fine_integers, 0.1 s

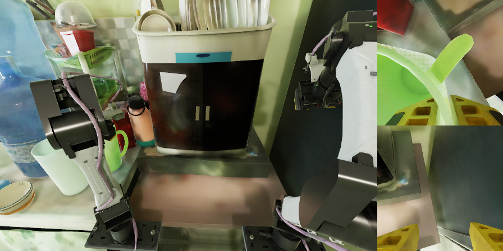R 199 -312 351, 65 -27 -71, -19 -96 20, 47. L 275 363 178, 31 -12 -94, -50 -87 -5, 9. Camera -259 1 559, 85 8 -52, 7 -100 -3
19946,-31224,35148,26860,-1580,10445,4705,27462,36319,17789,29537,-7984,5177,853

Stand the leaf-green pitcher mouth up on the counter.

19924,-31217,35134,26863,-1583,10443,4770,27358,36188,17252,29487,-7954,5156,0
